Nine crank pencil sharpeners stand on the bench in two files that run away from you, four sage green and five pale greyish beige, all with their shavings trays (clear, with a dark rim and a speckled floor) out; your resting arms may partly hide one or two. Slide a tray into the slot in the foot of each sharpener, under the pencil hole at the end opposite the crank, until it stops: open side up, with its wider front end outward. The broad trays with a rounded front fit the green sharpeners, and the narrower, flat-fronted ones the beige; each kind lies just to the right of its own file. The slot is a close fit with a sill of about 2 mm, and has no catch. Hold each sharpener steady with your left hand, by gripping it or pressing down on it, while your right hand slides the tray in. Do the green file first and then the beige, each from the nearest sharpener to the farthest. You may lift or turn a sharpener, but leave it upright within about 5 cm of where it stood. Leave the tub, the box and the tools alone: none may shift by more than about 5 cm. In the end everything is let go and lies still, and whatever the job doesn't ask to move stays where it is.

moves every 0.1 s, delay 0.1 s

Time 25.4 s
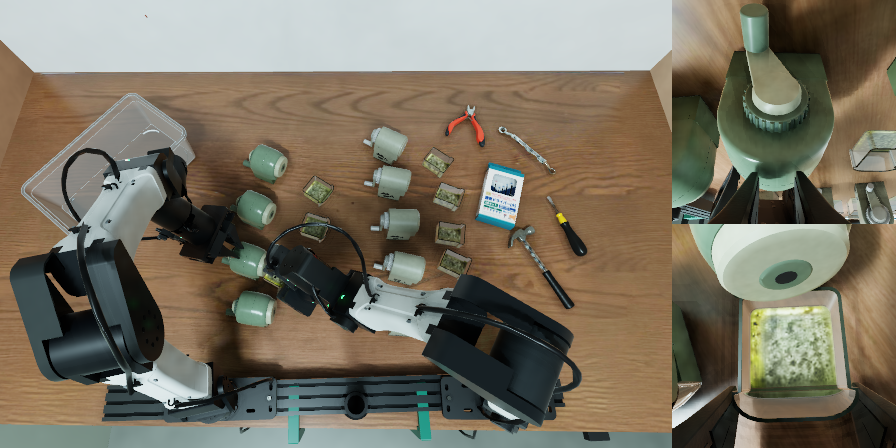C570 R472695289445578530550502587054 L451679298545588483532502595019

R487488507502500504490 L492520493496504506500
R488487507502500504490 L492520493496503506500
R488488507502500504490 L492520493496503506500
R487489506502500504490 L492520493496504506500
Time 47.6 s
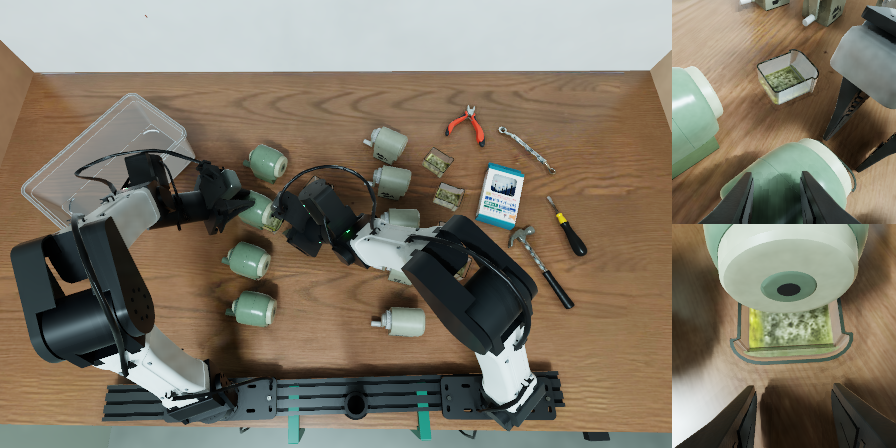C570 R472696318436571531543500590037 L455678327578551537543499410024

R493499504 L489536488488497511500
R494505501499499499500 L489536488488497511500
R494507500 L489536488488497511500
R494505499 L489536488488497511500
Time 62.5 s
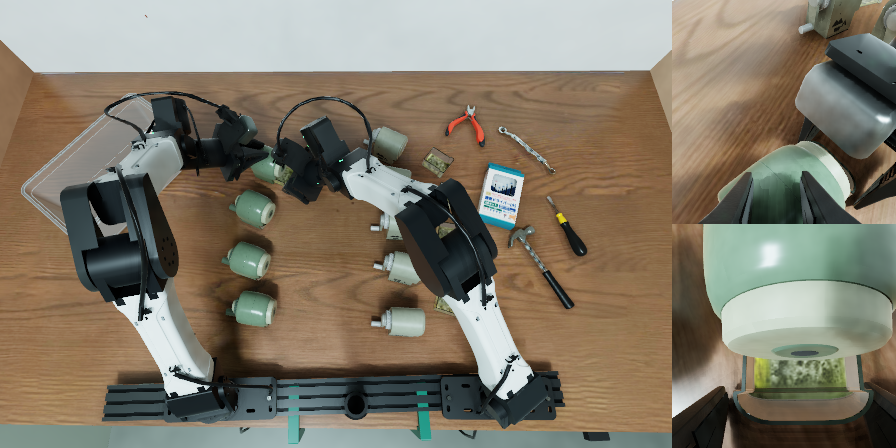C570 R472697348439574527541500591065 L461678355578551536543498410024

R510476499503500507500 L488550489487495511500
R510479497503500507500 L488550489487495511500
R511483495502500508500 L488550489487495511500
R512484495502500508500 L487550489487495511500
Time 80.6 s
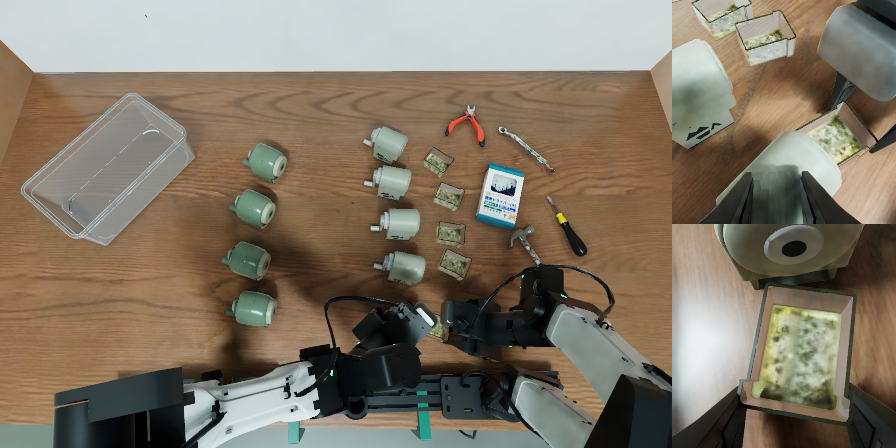C570 R551695262438578506517506598047 L531678266558563551565502424024

R492495501500501505490 L482531491495502511500
R491493503501500506490 L482531491495502511500
R492493503502500506490 L482531491495502511500
R491494503501501505490 L482531491495502511500
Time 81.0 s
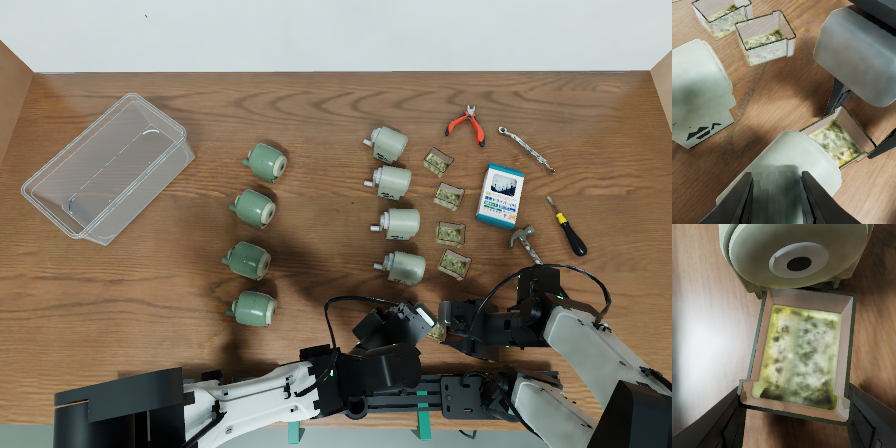C570 R550695262437578506517506598047 L531678266558563551565502424024

R490494504501501505490 L482531491495502511500
R488494503501501505490 L482531491495502511500
R488494502501500505490 L482531491495502511500
R490495499500499505490 L482531491495502511500
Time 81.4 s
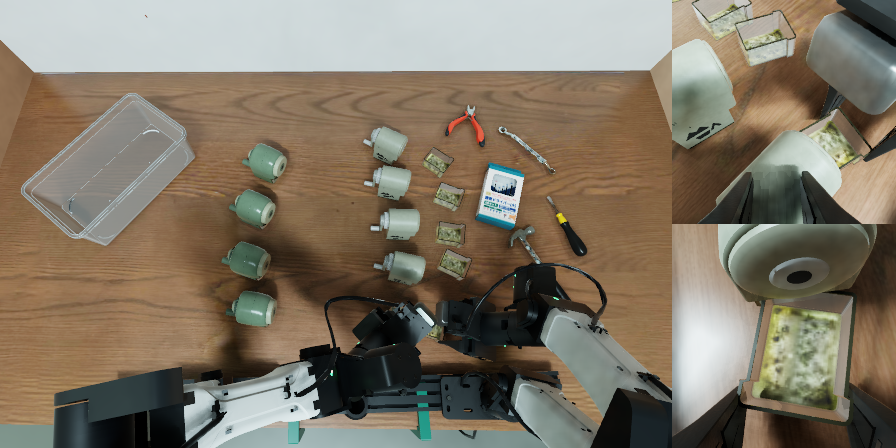C570 R548695262438578507516505599047 L531678266558563551565502424024

R492497496498499504490 L482531491495502511500
R494498494497498504490 L482531491495502511500
R495500492497498503490 L482531491495502511500
R496501492497497502490 L482531491495502511500
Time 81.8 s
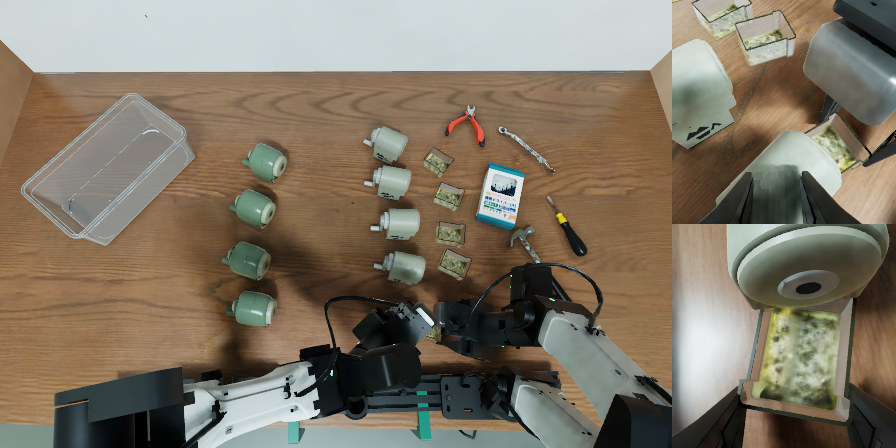C570 R547695262437578505515506599047 L531678266558563551565502424024

R497499495498497501490 L482531491495502511500
R498498499499496501490 L482531491495502511500
R500497502500496500490 L482531491495502511500
R500496505502495499490 L482531491495502511500
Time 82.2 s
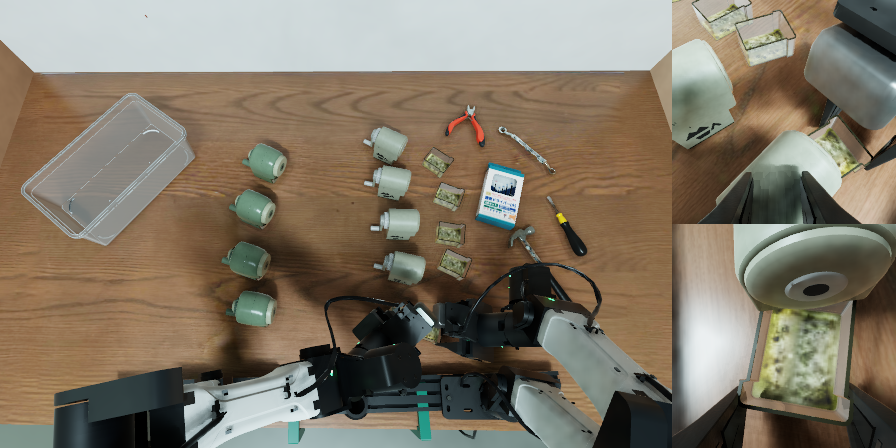C570 R547695261437577504514506599047 L531678266558563551565502424024

R501496505502495499490 L482531491495502511500
R500497503501495499490 L482531491495502511500
R500498505502494499490 L482531491495502511500
R499498507503493499490 L482531491495502511500
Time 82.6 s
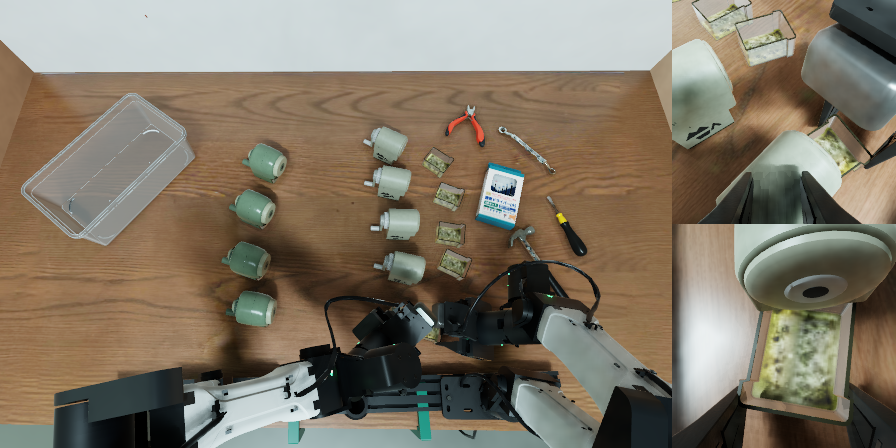C570 R547695262437578503512506599047 L531678266558563551565502424024

R498498508503491500490 L482531491495502511500
R498498508504490500490 L482531491495502511500
R497498508503487500490 L482531491495502511500
R497499508502485501490 L482531491495502511500
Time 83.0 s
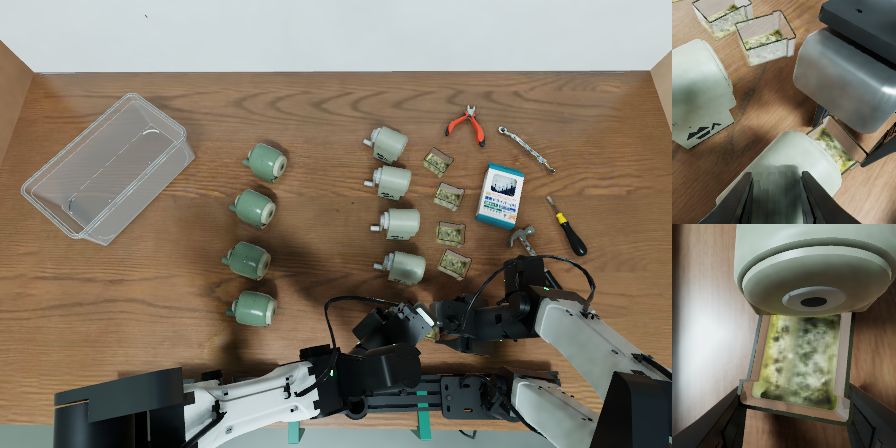C570 R546695263437578498503505600047 L531678266558563551565502424024

R497499509502486501490 L482531491495502511500
R496498510502489501490 L482531491495502511500
R497498509501492500490 L482531491495502511500
R496498509501495501490 L482531491495502511500
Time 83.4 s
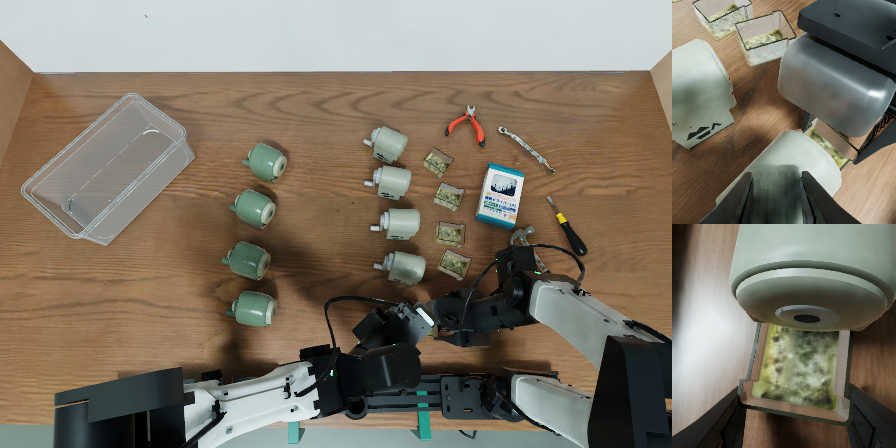C570 R545695264437577491492505600047 L531678266558563551565502424024

R494498510 L482531491495502511500
R492498511502500501490 L482531491495502511500
R493498509 L482531491495502511500
R494497506501501502514 L482531491495502511500
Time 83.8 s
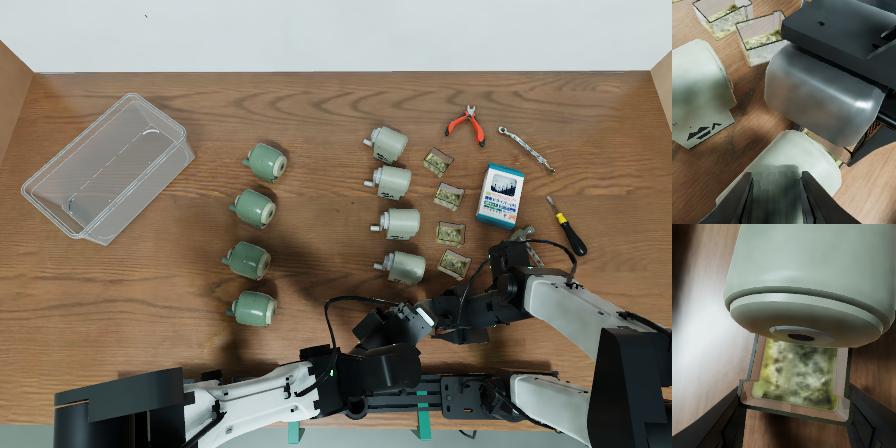C570 R543695265437577489488505599047 L531678266558563552565502424024

R493496504503499502509 L482531491494502511500
R497497502503501503505 L482531491494502511500
R501497500502504504500 L482531491494502511500
R504498498501506505500 L482531491495502511500
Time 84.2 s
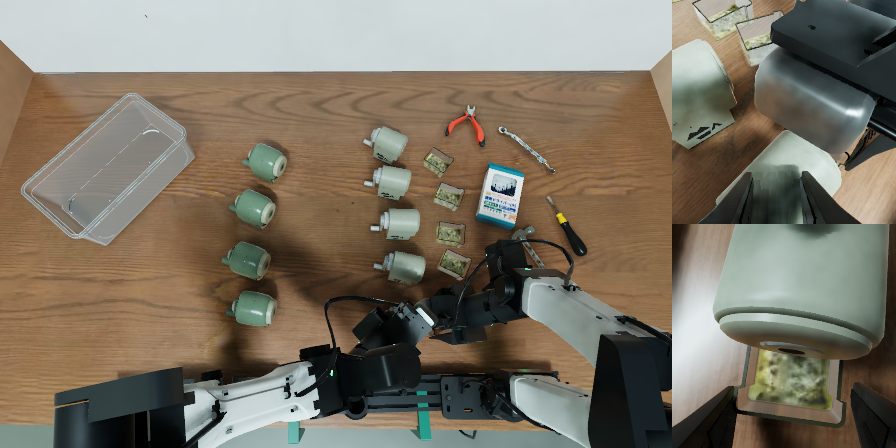C570 R543695265437577491489503599056 L531678266558563552565502424024

R505498499502506506500 L482531491494502511500
R505498500503506506500 L482531491494502511500
R503498500504504506500 L482531491495502511500
R503497499503504506500 L482531491495502511500
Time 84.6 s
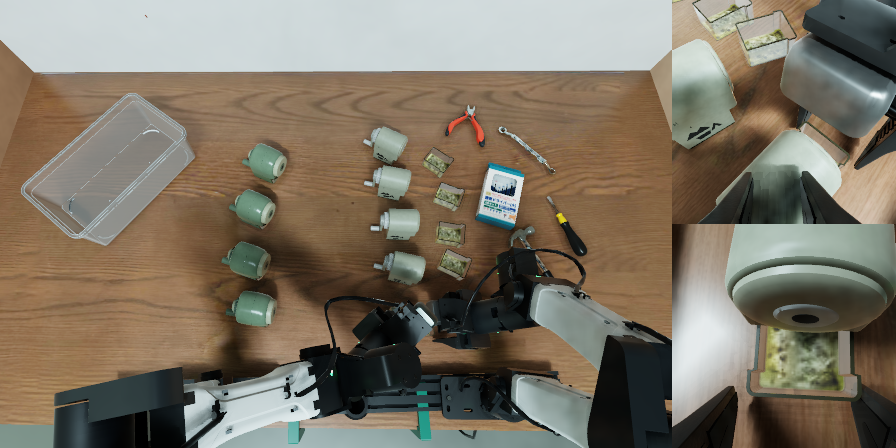C570 R545696264435576496497503600056 L531678266558563552565502424024

R503497499502505507500 L482531491494502511500
R504497499501506507500 L482531491494502511500
R504498497500506507500 L482531491495502511500
R503498495500506507500 L482531491495502511500
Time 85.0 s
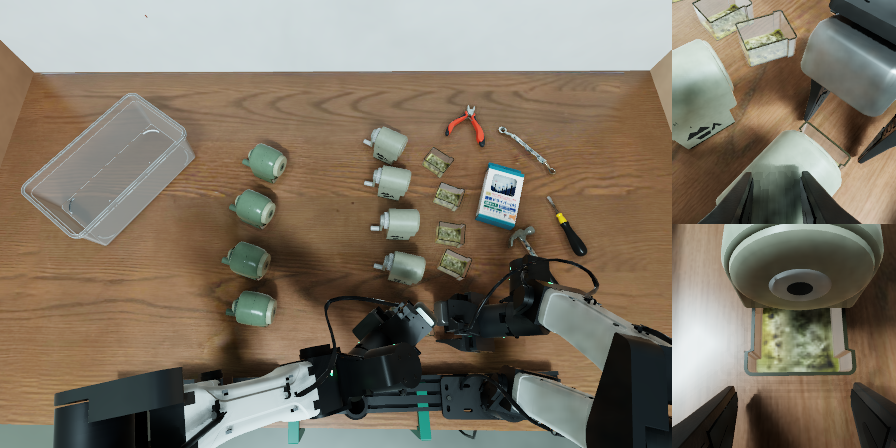C570 R548696264432573502505501600056 L531678266558563552565502424024

R500498496498505506477 L482531491494502511500
R499497499497505504477 L482531491494502511500
R495497501498504503489 L482531491495502511500
R492497502498503503500 L482531491495502511500
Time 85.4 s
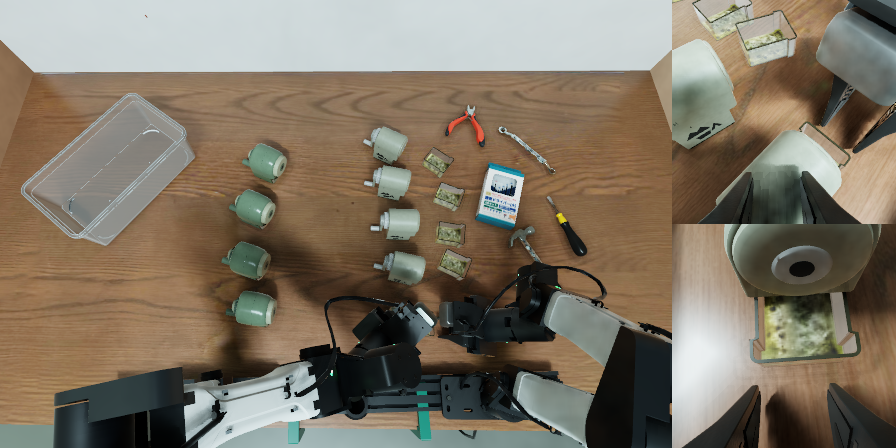C570 R548696263430572504509503600033 L531678266558563552565502424024

R490496504499503503500 L482531491494502511500
R489496504500502503500 L482531491494502511500
R489496504500503503500 L482531491495502511500
R489496503499503503500 L482531491495502511500
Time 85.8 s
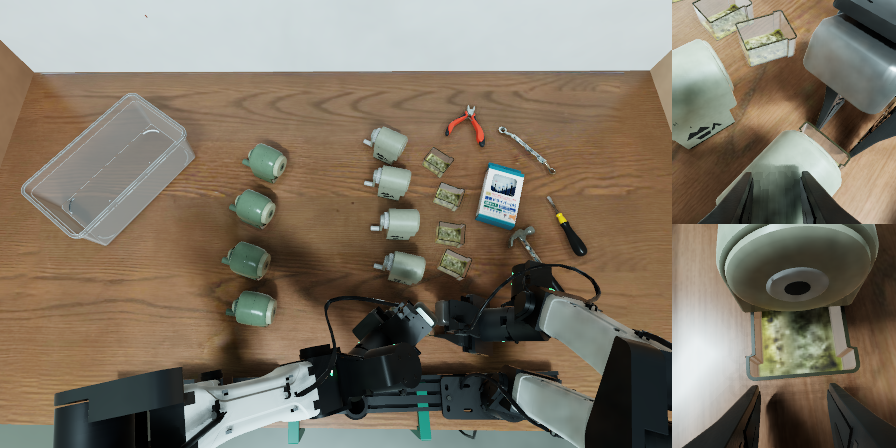C570 R546696264431572505510502599033 L531678266558563552565502424024

R488496502499502503500 L482531491494502511500
R488496501498502503500 L482531491494502511500
R488496500498502503500 L482531491494502511500
R488496500498502503500 L482531491495502511500
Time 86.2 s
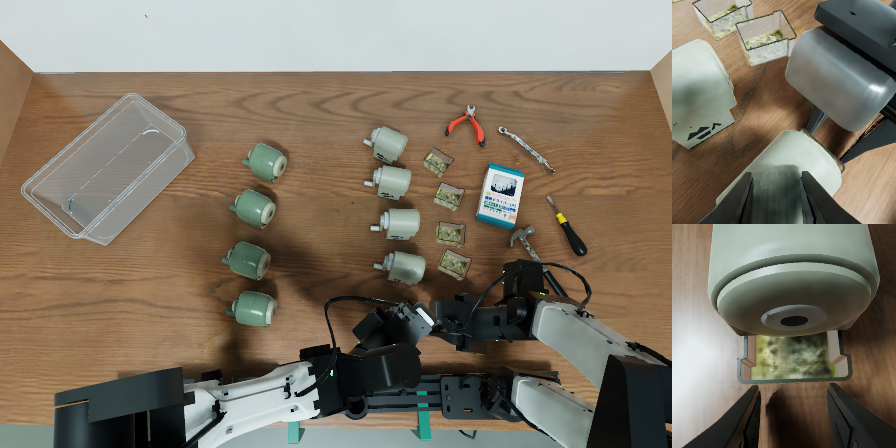C570 R543696265431572506510502599033 L531678266558563552565502424024

R488497500498502503500 L482531491495502511500
R488497500497502503500 L482531491494502511500
R489498500498501503500 L482531491494502511500
R490498500499501502500 L482531491495502511500
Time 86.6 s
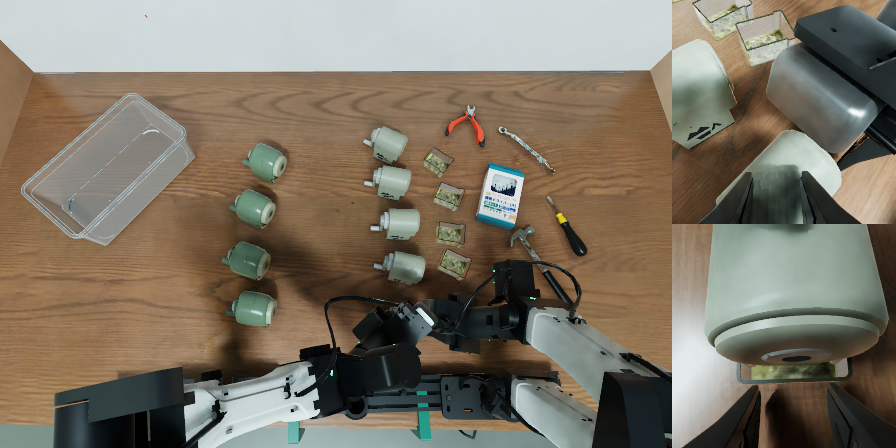C570 R541696265431572506510501600033 L531678266558563552565502424024

R491497499499500503500 L482531491495502511500
R492497499 L482531491494502511500
R491496499499500503500 L482531491494502511500
R490495499499499504500 L482531491494502511500
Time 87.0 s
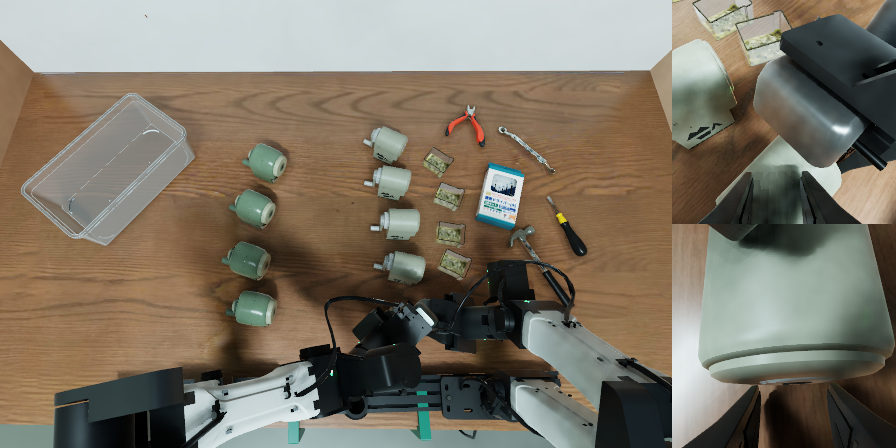C570 R540697265433574506510501600033 L531678266558563552565502424024

R488494499499499506500 L482531491494502511500
R500500500500500500500 L482531491494502511500
R500500500 L482531491494502511500
L483531490494502510500
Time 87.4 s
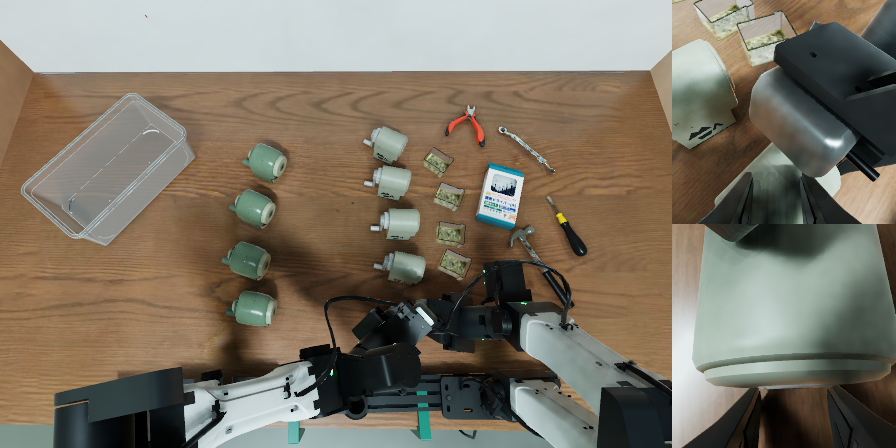C570 R539697265434575506510500600033 L530678266558563552565502424024

L483531490494502511500
R506492505503498501500 L482531490494502511500
R512485510506496501500 L483531491494502510500
R519472515507502500540 L499498501500500500500
R524461520509508498540 L515465512505497490500
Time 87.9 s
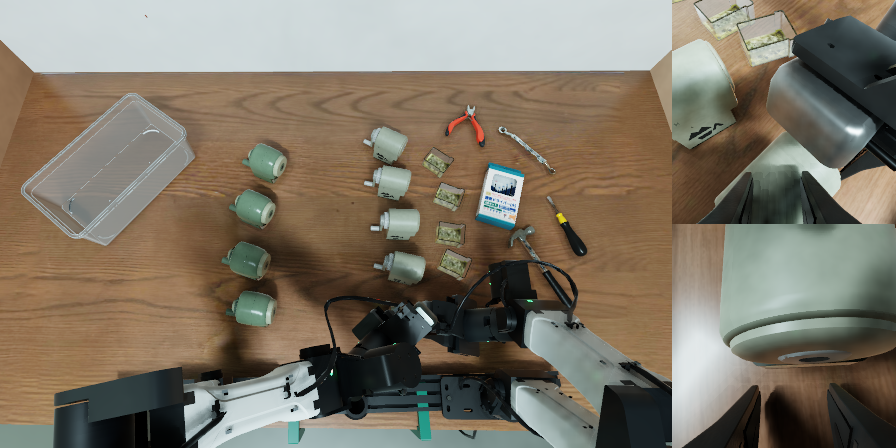C570 R542695264434575504511504599043 L530678266558563552565502424024

R531464534507515497520 L512464508504500492500
R537472548504520496500 L511462504502502495500
R541484560502522496500 L508455506503507496500
R541492563501523496500 L510447511505510494500
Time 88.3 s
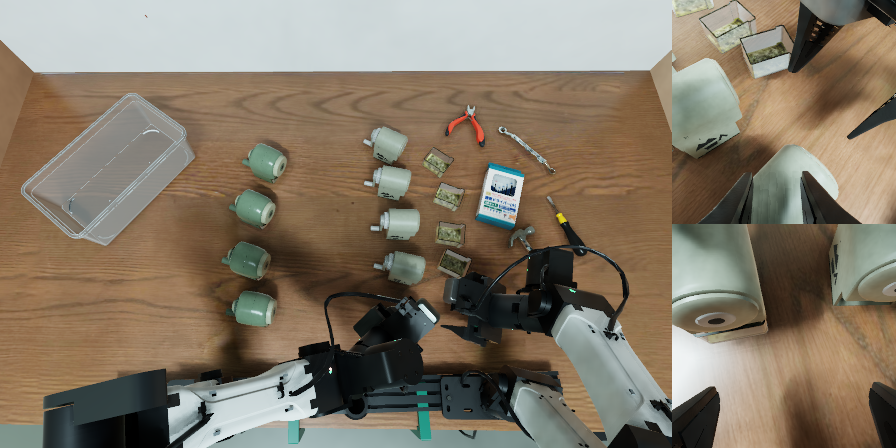C570 R551685274438576520528498596073 L531674268558563552565503424024

R536498559501520497500 L506463527505512494500
R532499552501517497500 L502485538505513496500
R520506528498510500500 L504491546505511496500
R510510510495504501500 L508491546505510495500
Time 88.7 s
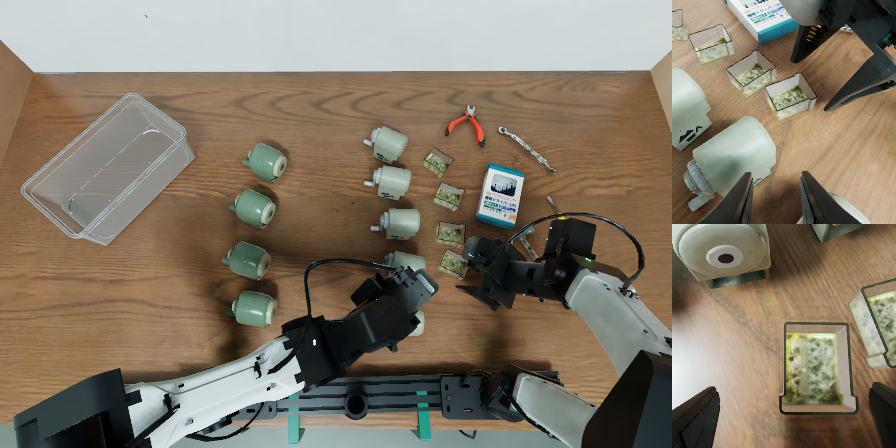C570 R562686292446577532546496589073 L530665283565556552561503421024

R504505504495501503500 L503506528500508499500
R504497507498500504500 L498516515496505501500
R505493510 L501511503496504501500
R503492510503500502500 L503503500498503499500
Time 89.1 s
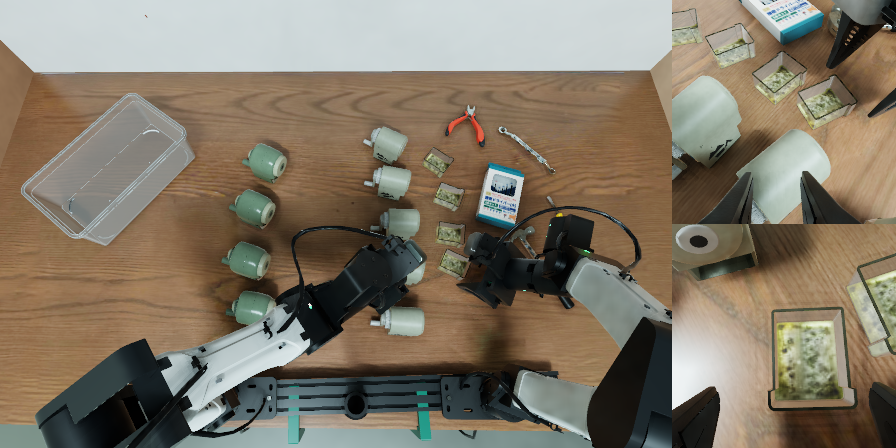C570 R563689291444578528548503588073 L528670291565558549559502419024

R502493508503499501500 L504497498
R502494507503499501500 L503496499
R502494508503499501500 L502497500
R502494508503499501500 L502497500
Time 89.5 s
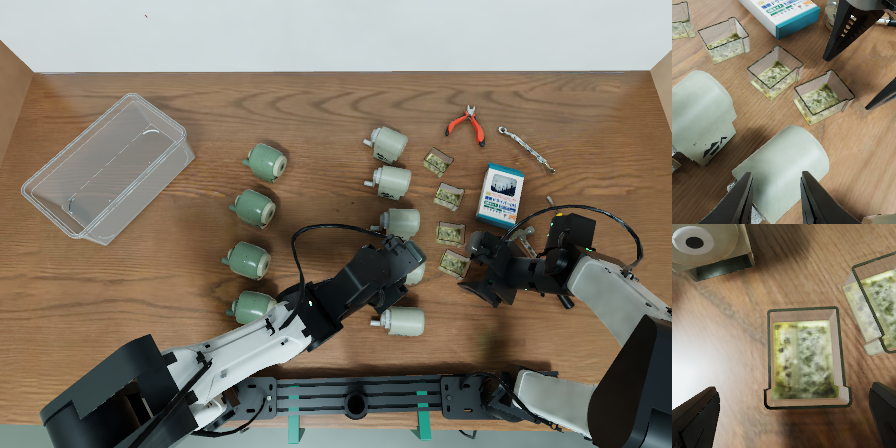C570 R563689292444578528548502588073 L529671290566559547557501418024

R501495506 L502497501
R500497503 L501498501
L501498501
L501498500
